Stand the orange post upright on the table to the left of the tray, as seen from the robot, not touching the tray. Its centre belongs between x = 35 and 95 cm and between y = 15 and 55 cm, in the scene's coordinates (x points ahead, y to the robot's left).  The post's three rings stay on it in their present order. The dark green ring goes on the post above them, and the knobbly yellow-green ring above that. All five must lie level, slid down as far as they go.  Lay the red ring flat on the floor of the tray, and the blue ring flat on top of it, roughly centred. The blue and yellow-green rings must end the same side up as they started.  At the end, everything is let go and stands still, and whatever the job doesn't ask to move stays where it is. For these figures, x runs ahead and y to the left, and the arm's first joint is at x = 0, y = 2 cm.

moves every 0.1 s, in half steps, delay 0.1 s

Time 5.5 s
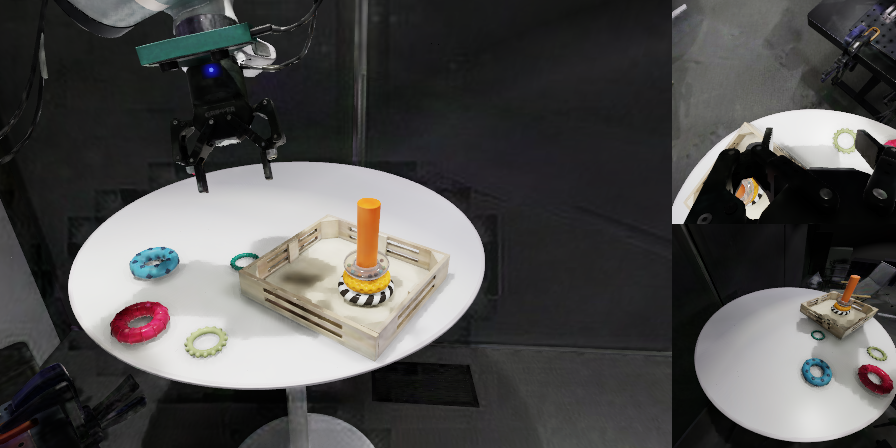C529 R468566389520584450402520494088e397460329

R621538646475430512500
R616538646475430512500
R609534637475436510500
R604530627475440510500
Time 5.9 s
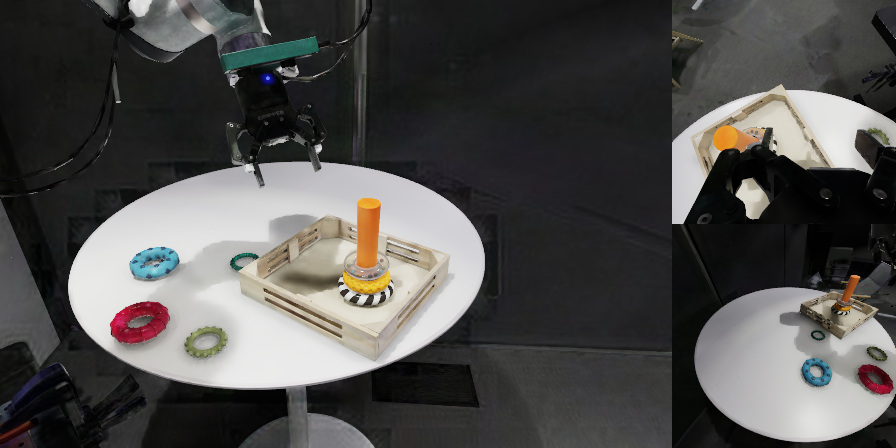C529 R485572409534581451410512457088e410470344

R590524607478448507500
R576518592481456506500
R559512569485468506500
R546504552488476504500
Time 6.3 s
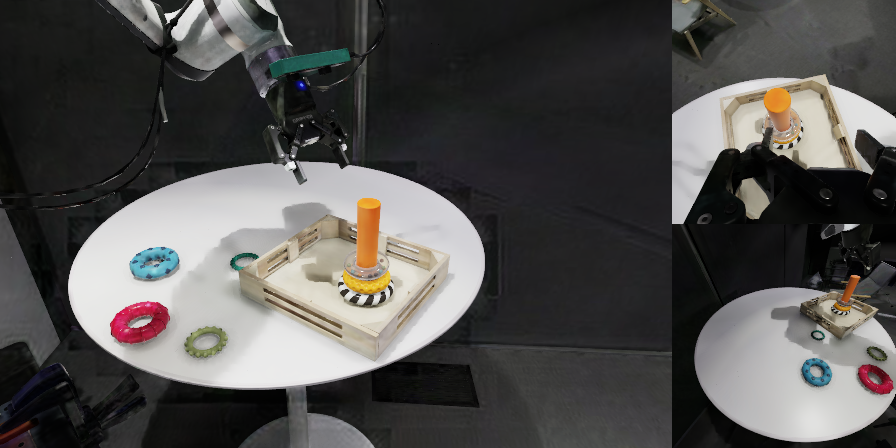C529 R498577426543578455426503433088e417482355

R529498531491484501500
R517494517492492499500
R509492505494496500500
R504490501494498498500
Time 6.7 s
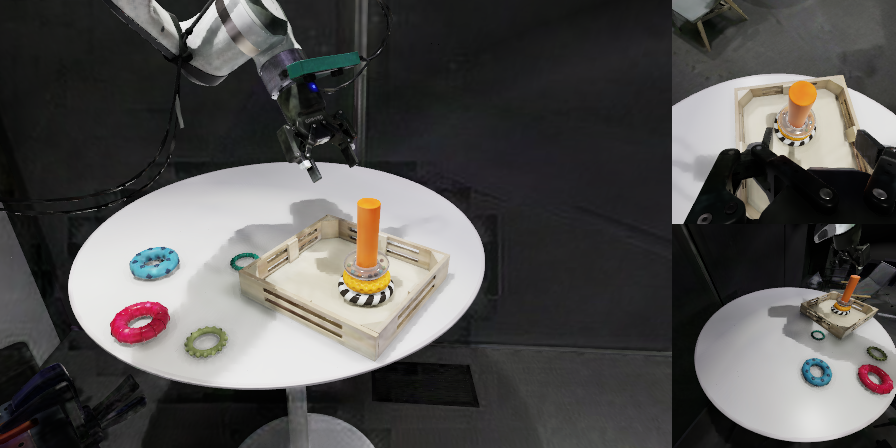C529 R501579430545578457429501429088e419486358

R503490499494498498500
R501490496494498498500
R501494498
hold
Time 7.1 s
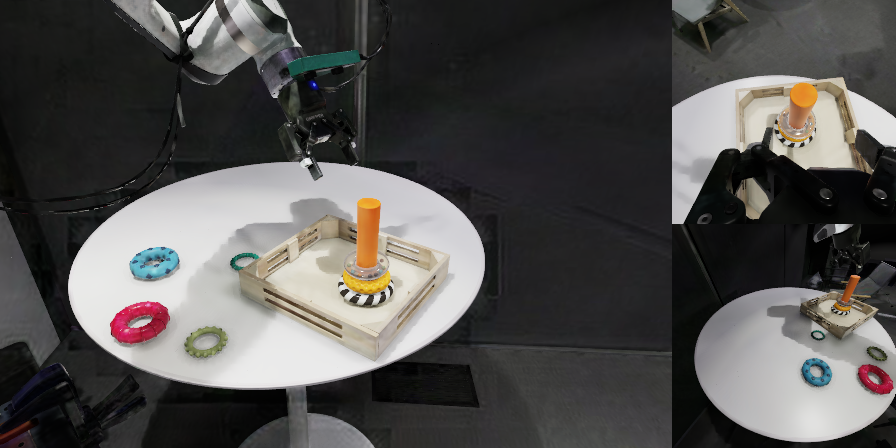C529 R501577430546577455430500429088e419487359

hold
hold
hold
hold
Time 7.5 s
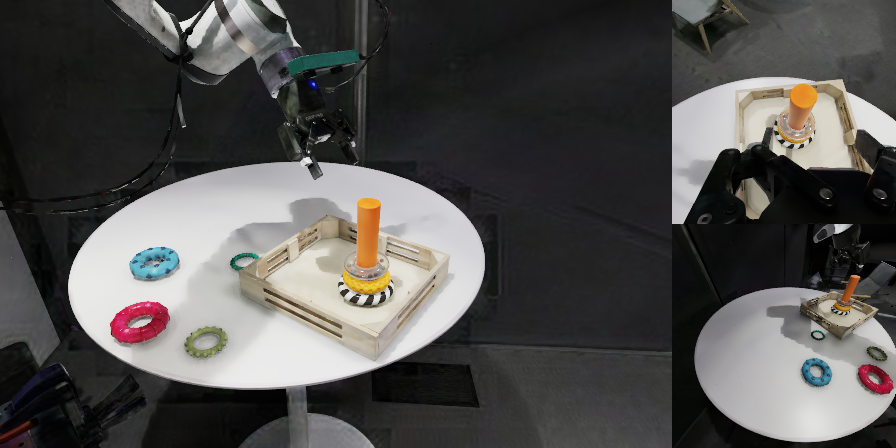C529 R502577430546577455430500428088e419487359

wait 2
R509510493
R517520487
R529536476
R540548470
R546558465
R548562466
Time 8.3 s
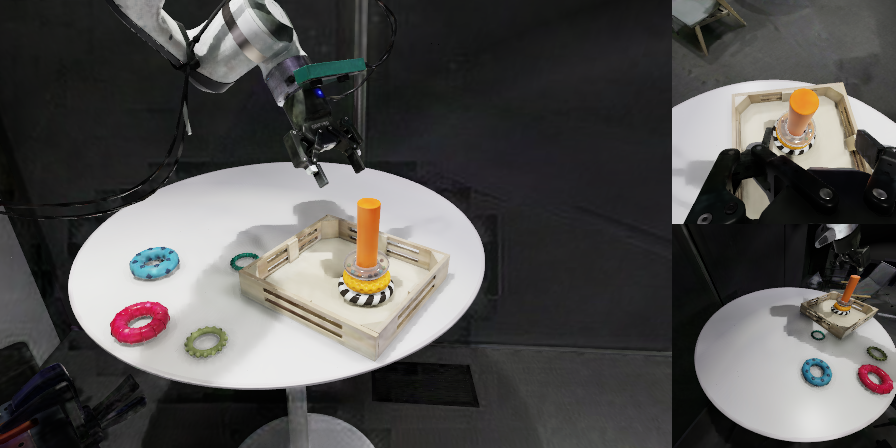C529 R505581427545576453429499429088e421489359

R543562466
R538560469
R528550474
R522542478
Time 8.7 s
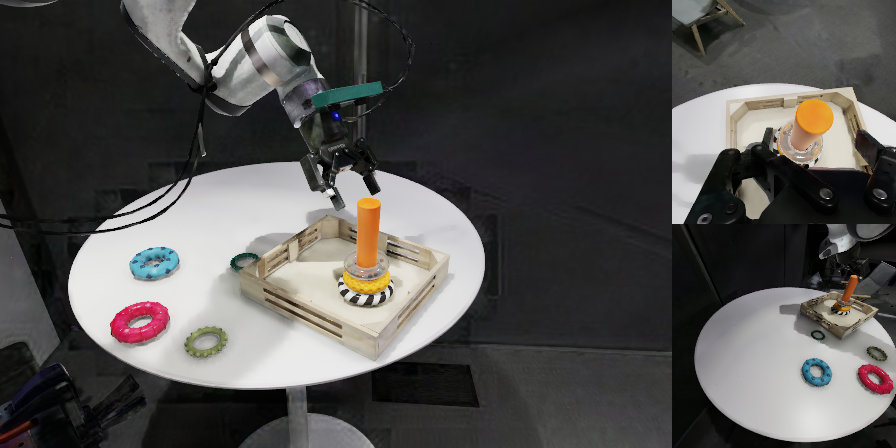C529 R511590422545576453429498429088e425491359

R516532484
R511524487506498500500
R508520490506498500500
R508518490505498498500
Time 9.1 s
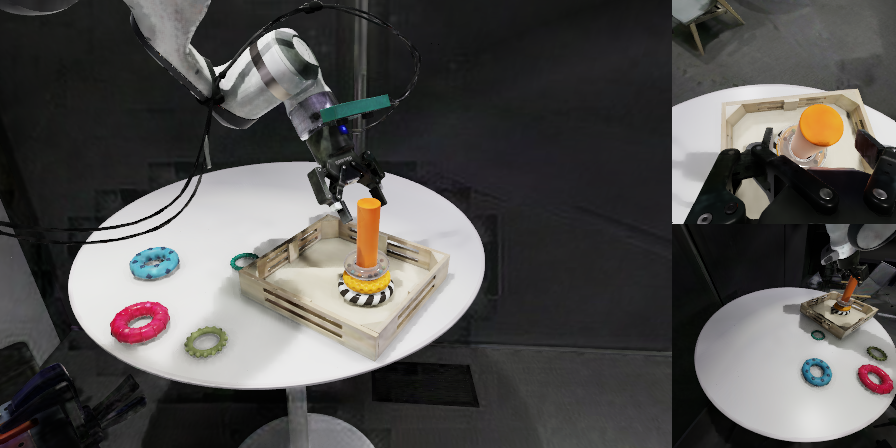C529 R514594420545576453430498429088e426493359

R507516492
R505514493
R501512496507500498500
R501508496507500498500
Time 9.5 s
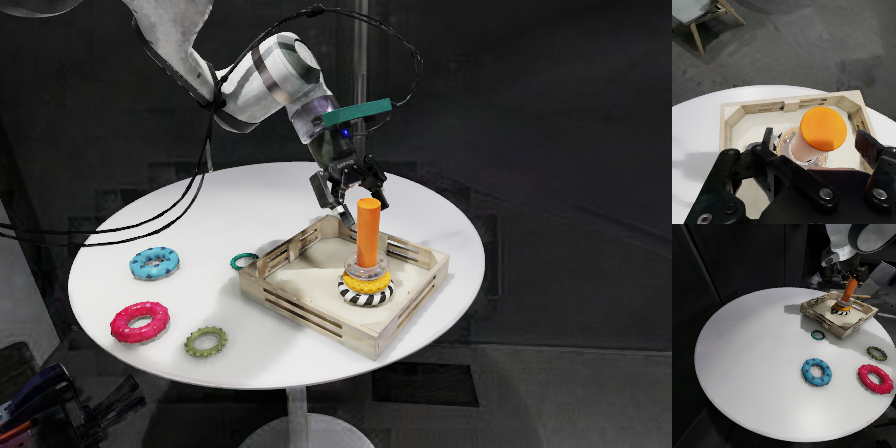C529 R515595419545576453430497429088e427493359

R501508496507500498500
R501508496507500498500
R499506496
R498500495
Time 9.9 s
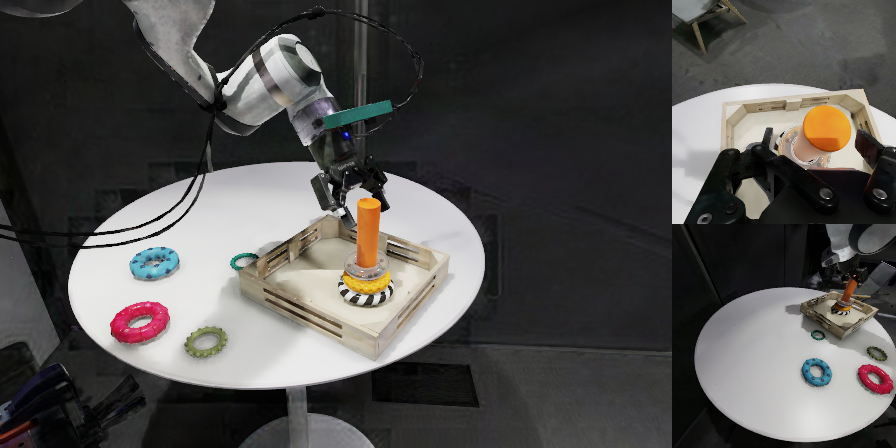C529 R515596419546576454430499428088e427493358

R496494494
R495492496
R497490497
R496494499
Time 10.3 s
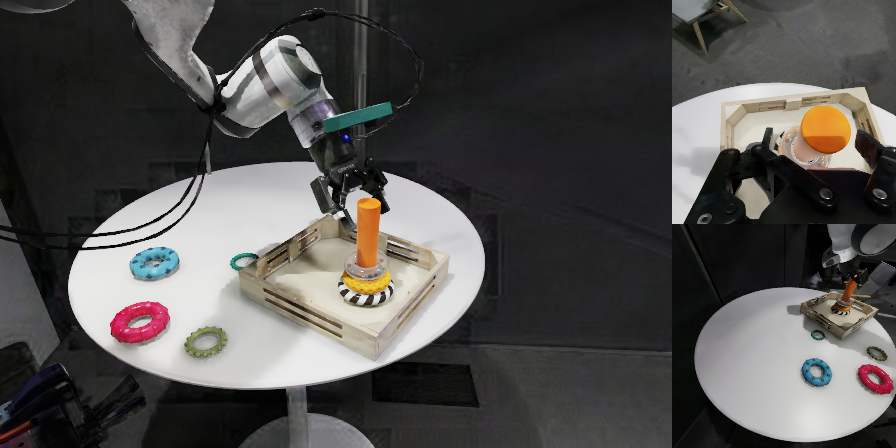C529 R515596418546577455430500429088e427492358

hold
hold
hold
hold
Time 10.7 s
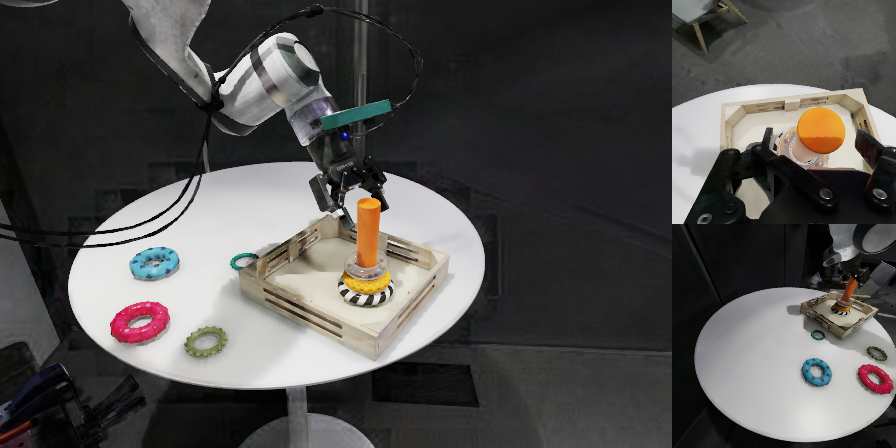C529 R515596418546577455430500429088e426491357

hold
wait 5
R501502503499500502460
R501502503499500502460
R501502503499500502460
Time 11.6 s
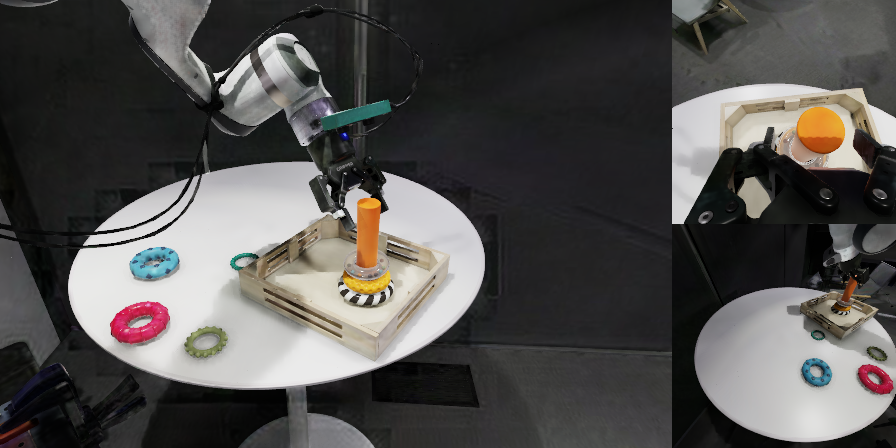C529 R515596418546577455430500428075e426491357

R501502503499500502460
R501502503499500502460
R501502503499500502460
R501502503499500502460
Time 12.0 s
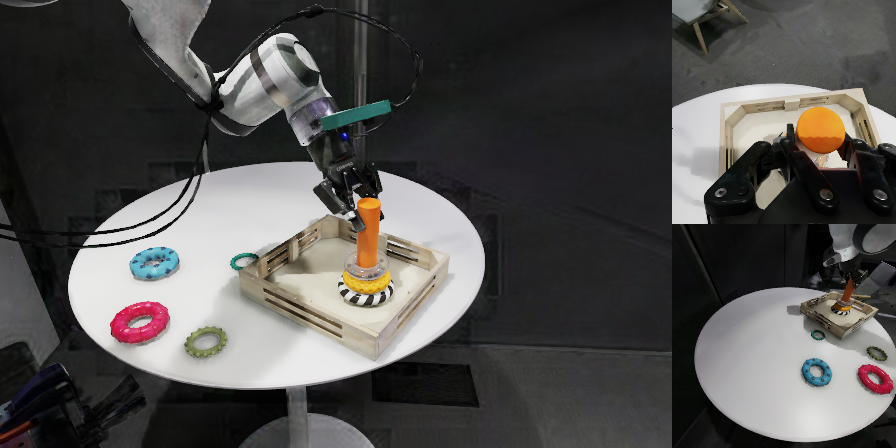C529 R515596418546577455430500428040e426491357

R501504503499500502461
R501486503500500500461
R502468501500500500461
R500432500
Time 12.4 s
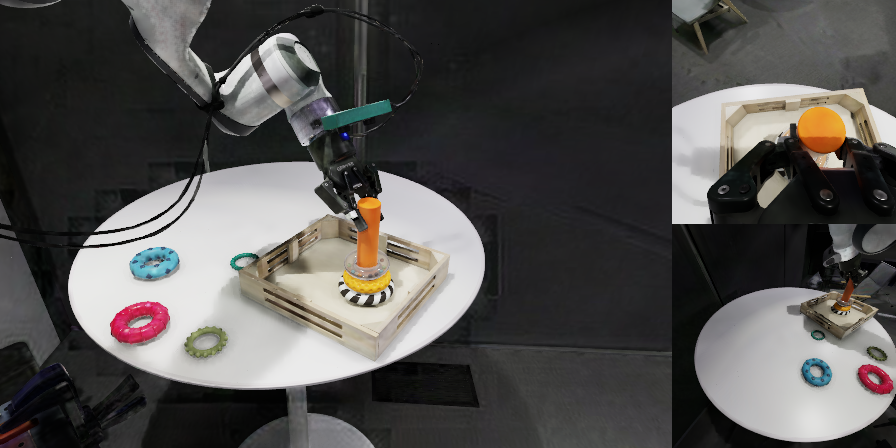C529 R515596418546577455430500428039e426491357

R498398499
R479380505497498501490
R461372514497494501490
R426400538497486503490
